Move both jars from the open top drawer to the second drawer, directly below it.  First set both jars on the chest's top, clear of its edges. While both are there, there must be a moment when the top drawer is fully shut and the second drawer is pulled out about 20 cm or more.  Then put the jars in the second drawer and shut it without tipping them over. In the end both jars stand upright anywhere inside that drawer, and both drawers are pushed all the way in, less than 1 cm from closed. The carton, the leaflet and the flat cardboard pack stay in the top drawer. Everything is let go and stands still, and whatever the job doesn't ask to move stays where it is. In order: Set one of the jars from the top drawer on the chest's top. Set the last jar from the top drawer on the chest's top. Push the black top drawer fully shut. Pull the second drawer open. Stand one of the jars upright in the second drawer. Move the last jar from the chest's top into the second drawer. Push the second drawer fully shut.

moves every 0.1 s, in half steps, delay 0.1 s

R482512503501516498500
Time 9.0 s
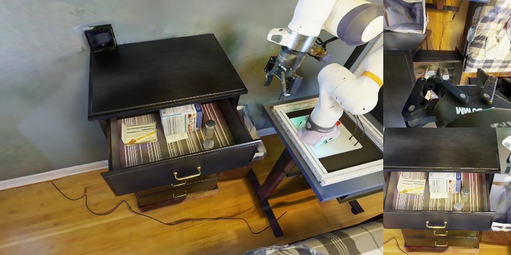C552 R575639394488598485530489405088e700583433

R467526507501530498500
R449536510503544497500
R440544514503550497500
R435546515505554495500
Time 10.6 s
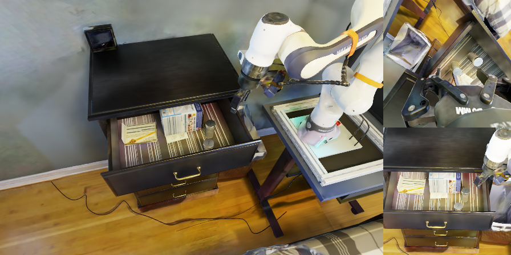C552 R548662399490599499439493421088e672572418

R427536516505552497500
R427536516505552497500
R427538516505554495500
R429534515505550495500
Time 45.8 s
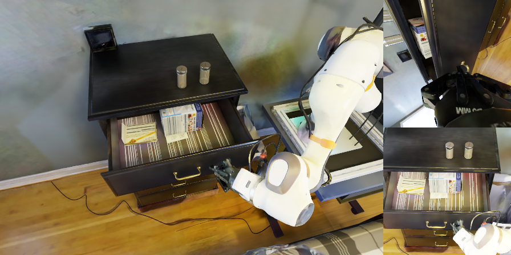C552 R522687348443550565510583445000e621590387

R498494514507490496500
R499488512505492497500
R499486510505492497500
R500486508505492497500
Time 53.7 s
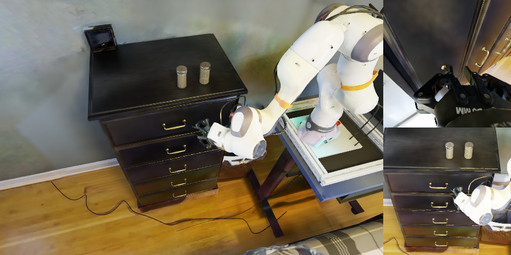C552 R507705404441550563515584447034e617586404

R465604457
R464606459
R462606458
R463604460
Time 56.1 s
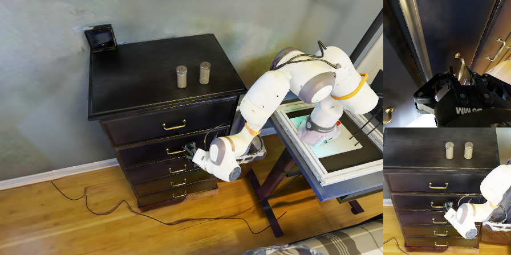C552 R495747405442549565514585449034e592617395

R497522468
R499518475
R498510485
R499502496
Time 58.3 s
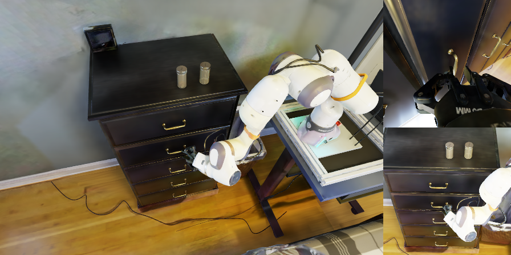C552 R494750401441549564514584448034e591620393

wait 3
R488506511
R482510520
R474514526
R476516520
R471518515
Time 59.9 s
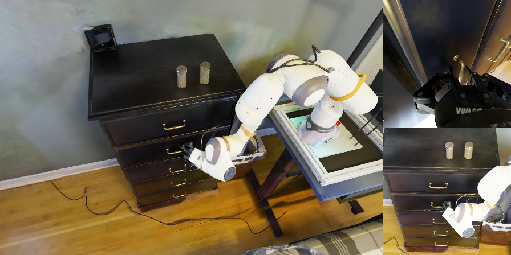C552 R491752408443549566512584447034e589622396

R473520494499492502500
R475520493499492502500
R475518493499492502500
R480516496
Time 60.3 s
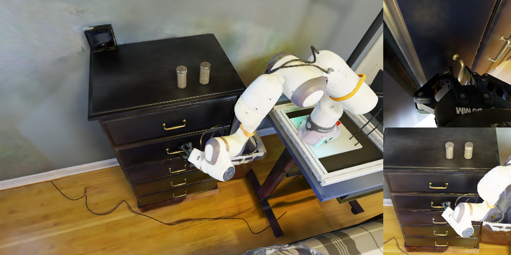C552 R490752408442549565513584448034e589623396

R487512496
R493506496
R497502495
R499496496
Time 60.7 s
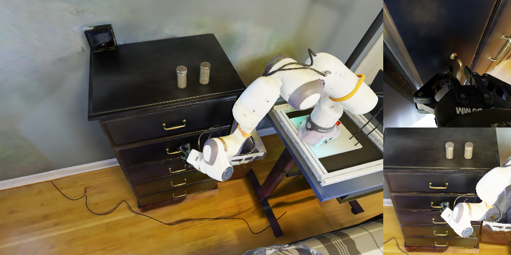C552 R488755408441549564514584448034e588625396

R501494498
R502496499
R504496501
R504498501
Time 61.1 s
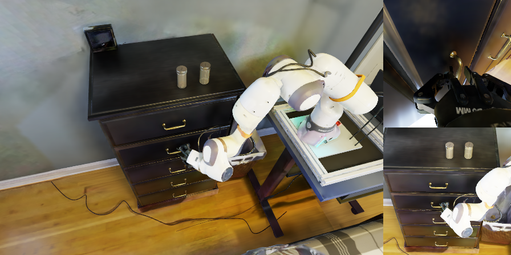C552 R488754407440549563514584448034e588625396

R503498503
R505498504
R506498502
R506498502
R506498502499500498466
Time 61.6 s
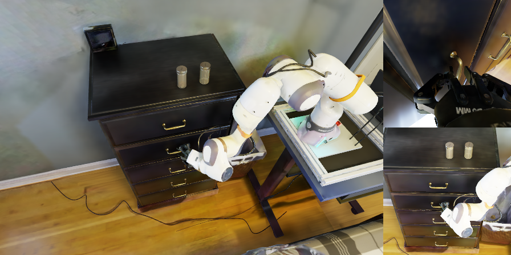C552 R488754407440549564513584448034e588625395

R504498501499500498466
R504498501501500498470
R504496501500502500480
R504498501500500500489
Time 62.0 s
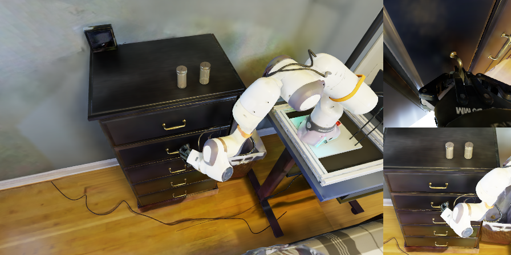C552 R488754407440549563513584448010e588625395

R504496499500502500491
R504496499500502500491
R504496499500502500491
R504496499
R504496499
R504496499
R504496499
R504496499
R504496501
R504496501
R504496501
R508496488
R511496476
R517496455
R521496433
R528496410
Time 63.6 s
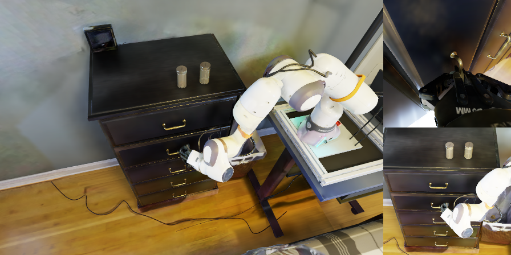C552 R488754405440549563513584447009e589625394

R532496397
R529496406
R528496408
R527496412507502498491
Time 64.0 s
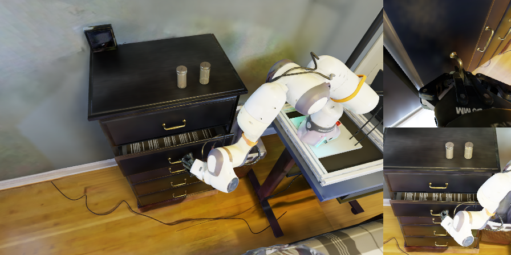C552 R492754392440551562513583445009e590625390

R527496412507502498491
R523496436507504498491
R524496432509504498491
R523496427509504496491
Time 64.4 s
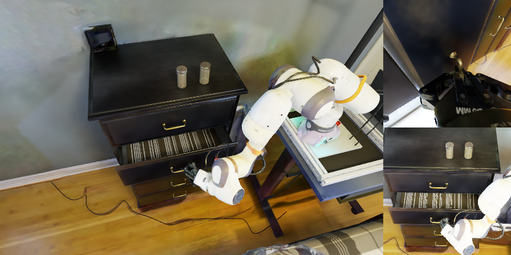C552 R495754379439551561513582444009e592626385

R526496416509504496491
R524496432509504496491
R524496424509504498491
R525496420509504498491
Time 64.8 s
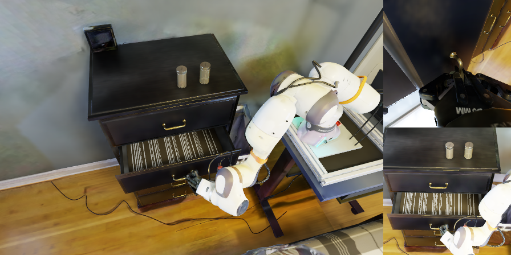C552 R497754369439551561513582445009e593629381

R526496416509504498491
R525496428509504498491
R523496434509504498491
R521496441509504496491
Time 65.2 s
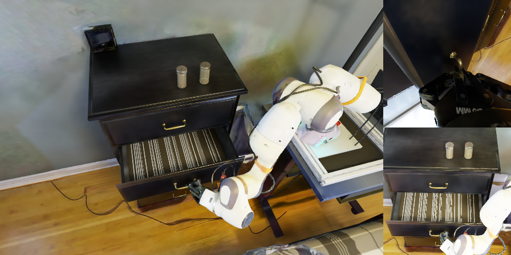C552 R500754358439551561513582445009e595631376

R518496451509504496491
R516496457509504496491
R515496463509504496491
R513496468509504496491
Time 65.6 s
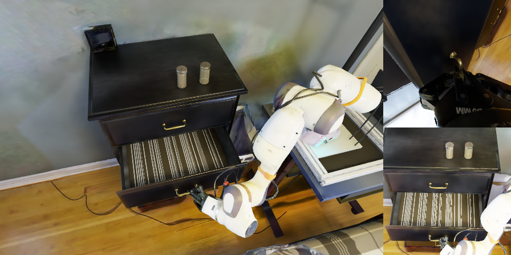C552 R502754351439551561513582445009e597633373

R512496472509504496491
R512496474509504496491
R512496474509504496491
R512496472509504496491
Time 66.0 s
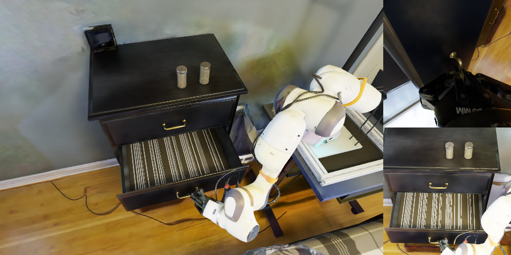C552 R503754348439551561513582445009e597635372

R510496478509504496491
R509496482507504498491
R508496488507504498491
R509496492507504498491
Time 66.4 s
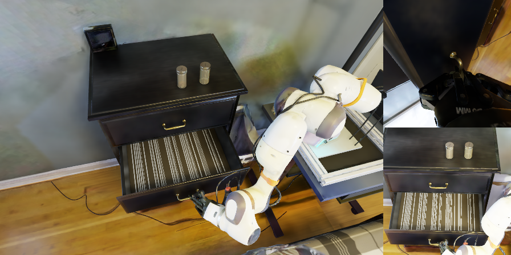C552 R503754346439551561513582445009e598636371

R509496492507504498491
R509496492507504498491
R509496492507504498491
R509496492507504498491
R509496492507504498491
R509496492507504498491
R509496492507504498491
R509496492507504498491
R509496492507504498491
R509496492507504498491
R509494492507504498525
R509494492507504498525
R507494491507504498523
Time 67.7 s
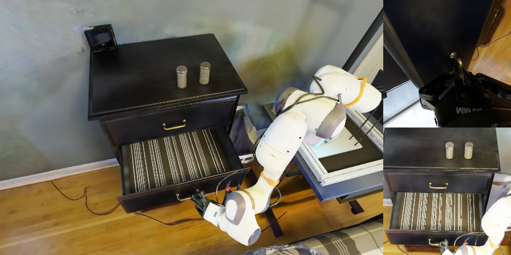C552 R504754346439550562513583445015e598636371

R499498496505502497514
R503494490503500497505
R514488481
R527472472
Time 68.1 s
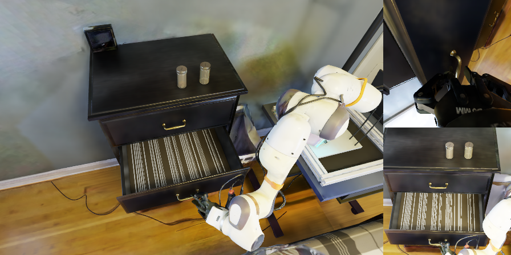C552 R506752343441549564513584447034e599635369

R535454466497500497500
R529420479491502495500
R523394498486502492500
R516366525480502488500
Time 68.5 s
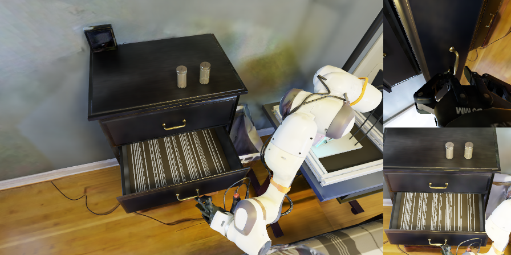C552 R510746337442551563514583445034e601631369

R514350546477502485500
R512348562472502482540
R511350572470500481540
R510358582470500481540
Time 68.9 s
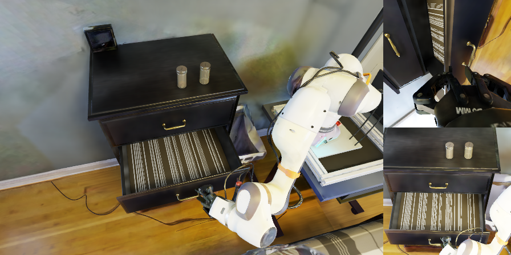C552 R510723339448560560516577438042e604613377

R510364590470500483540
R508372596470500483532
R505378597469498485523
R503378599471498485514
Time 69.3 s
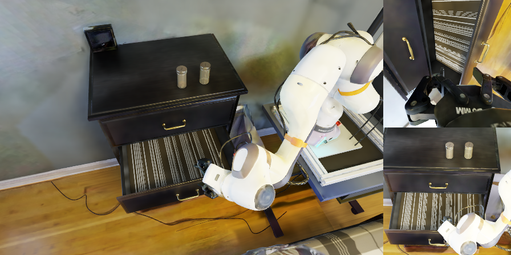C552 R509702351456572553521566428078e611595391

R502378601470498487505
R501378598470500487500
R499378598472500488500
R495378596472500490500
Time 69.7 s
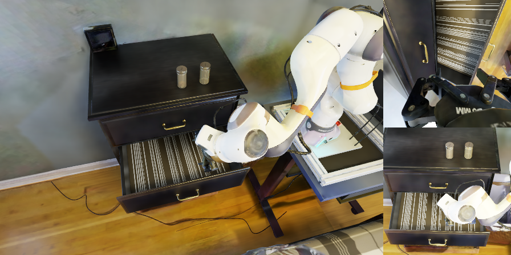C552 R508682365464583543525553419088e621584403

R491378595472500490500
R486382600471502492500
R482386607473502492500
R475392618474504490500
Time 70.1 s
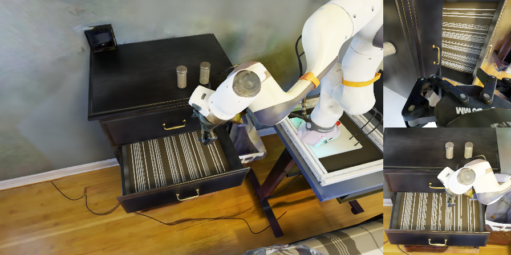C552 R507661380472592529528537411088e632577411

R472396625474506488500
R470414618478506490500
R469430610482506491500
R469444599484504491500
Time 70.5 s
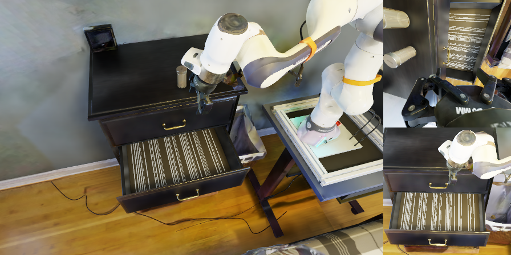C552 R505648394479596519528524407088e635576415

R475464574489504495500
R470470577489504495500
R468474584488506492500
R462472597486506492500
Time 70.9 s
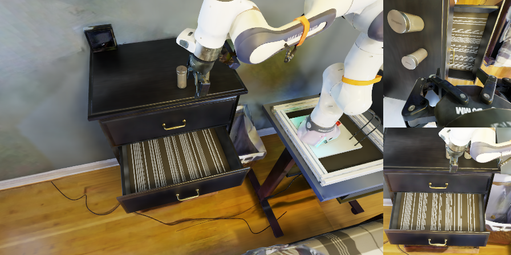C552 R504641405484598511529515405088e634576417

R462476589489506495500
R458480594489508495500
R460484597490508493500
R458484602488508492500
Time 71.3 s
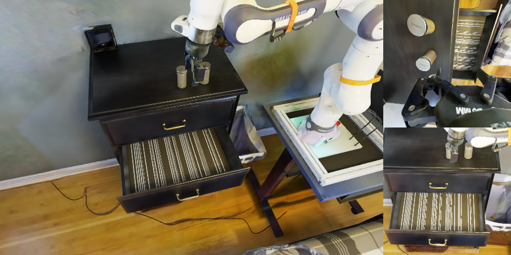C552 R502638415487599505528509404088e631577420

R459488592491506495500
R460494588495506496500
R463500579497506497500
R467502572498506499500
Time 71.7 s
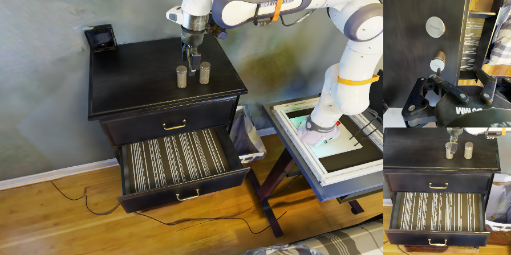C552 R499636426491600500528502404088e625580423

R471502566498506499500
R474502563500506500500
R477502558500506500500
R478502554500508500500
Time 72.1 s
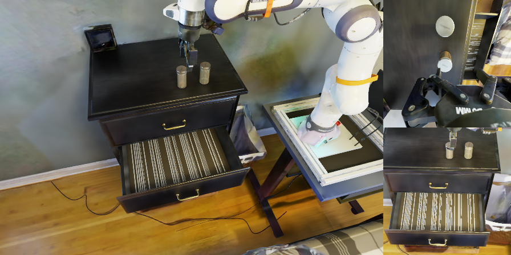C552 R497636430492600498528501404088e622581424

R479502552500508500500
R479502552500508500500
R480504555499506502500
R481504551501506502500
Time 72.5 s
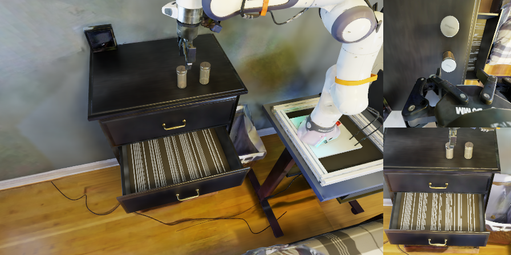C552 R496636433493600497527499404088e621582425

R483504545502506501500
R485502539502506501500
R486502535502506501500
R486502535501508502500
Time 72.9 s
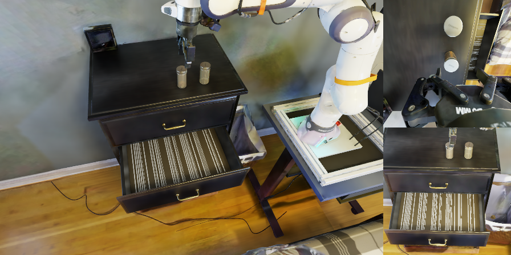C552 R496636435493600497528499404088e620583426

R486502534501508502500
R487502530501506502500
R490502522
R491502510
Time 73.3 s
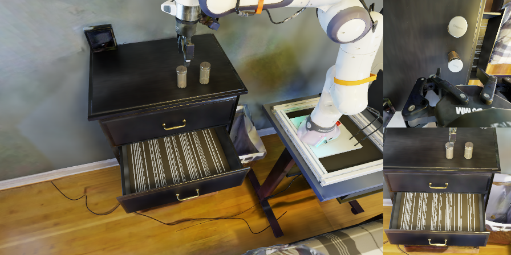C552 R495637438493600497526499403088e619583426

R495500503
hold
hold
hold
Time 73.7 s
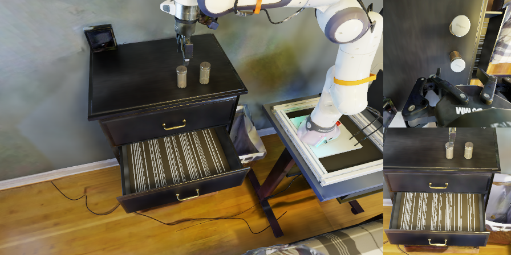C552 R494637439492600497525499403088e618584427

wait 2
R497526495
R497548495
R500564494
R504554495
R505548495
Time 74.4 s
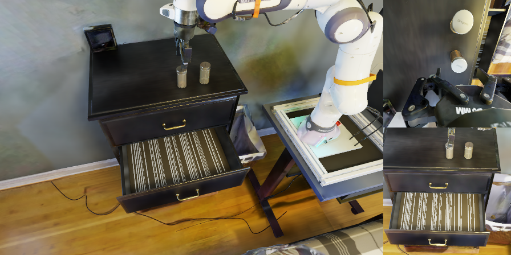C552 R493643439492600497525500403088e618584427

R505540495
R505536495
R507534496
R507532496
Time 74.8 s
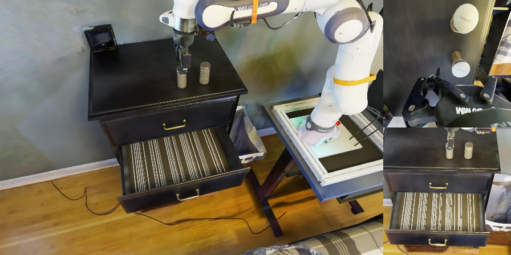C552 R492648439492600497525500403088e618584427

R507528496
R507526496
R507526496
R507524498
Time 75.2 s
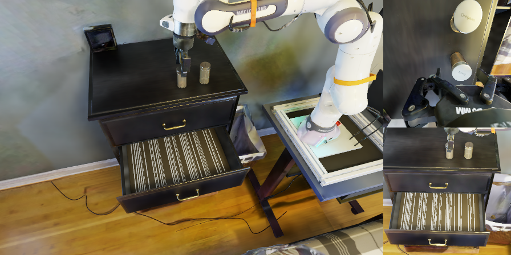C552 R492651439492600498525500403088e618584426

R507518498
R507512498
R507508498
R507508498
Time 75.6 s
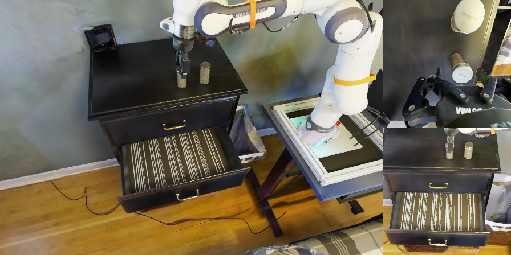C552 R492652439492600498525500403088e618584426

R507508498
R507506498
R507502498
R506500500
R506496502
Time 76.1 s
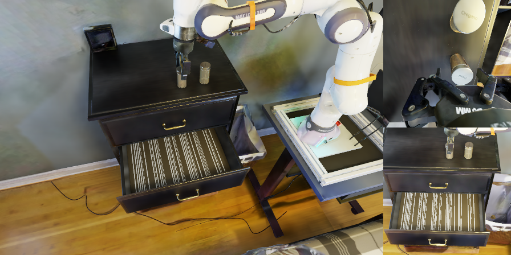C552 R492653438492600497525500403088e618584426

R506496502
R506496502
R503498503
hold
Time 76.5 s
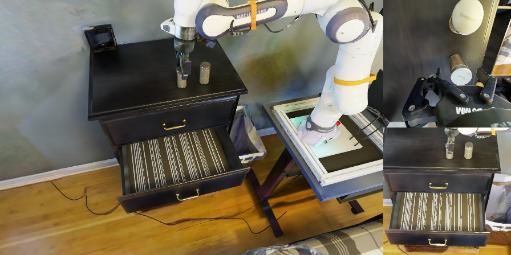C552 R493653438492600498525500403088e619583426

hold
hold
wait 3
R498500499502500501460
R498500499502500501460
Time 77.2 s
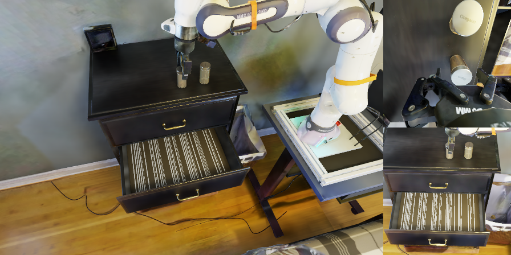C552 R493653438492600498525500403084e619583426

R500500500501500498460
R499500502501500498460
R499500502501500498460
R499500502501500498460
